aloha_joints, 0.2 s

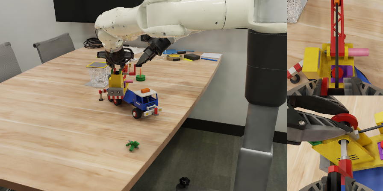R joints -30 -34 15 -113 118 17 -32, 481 -44 192, 57 54 -62, 25 -83 -50, 12. L joints 3 -66 13 -59 -62 27 -41, 572 -15 175, 18 -60 -78, -96 -28 -1, 28. Camera 47 1043 529, 33 -86 -38, -93 -36 -1
[0.045, -1.159, 0.221, -1.035, -1.085, 0.471, -0.720, 0.31, -0.516, -0.600, 0.256, -1.971, 2.059, 0.305, -0.564, 0.14]

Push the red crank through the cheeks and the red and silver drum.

[0.045, -1.159, 0.221, -1.035, -1.085, 0.471, -0.720, 0.18, -0.512, -0.613, 0.256, -1.951, 2.056, 0.310, -0.558, 0.00]
